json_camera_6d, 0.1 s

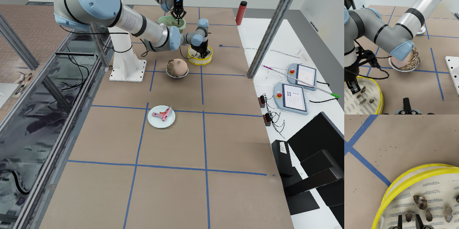R 265 -499 1518, 14 47 87, -66 -61 44, 26. L 50 -732 1400, 1 99 17, -100 1 -1, 0. Camera 995, 0 -58 -82
{"right": {"position": [0.265, -0.499, 1.518], "rotation": [-0.739, 0.636, -0.221, -0.658, -0.613, 0.437], "gripper": 0.026}, "left": {"position": [0.050, -0.732, 1.400], "rotation": [0.009, 0.165, -0.986, -1.000, 0.014, -0.006], "gripper": 0.000}}

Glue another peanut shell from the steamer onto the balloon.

{"right": {"position": [0.265, -0.497, 1.519], "rotation": [-0.739, 0.636, -0.222, -0.658, -0.613, 0.438], "gripper": 0.026}, "left": {"position": [0.050, -0.731, 1.400], "rotation": [0.009, 0.165, -0.986, -1.000, 0.014, -0.007], "gripper": 0.000}}
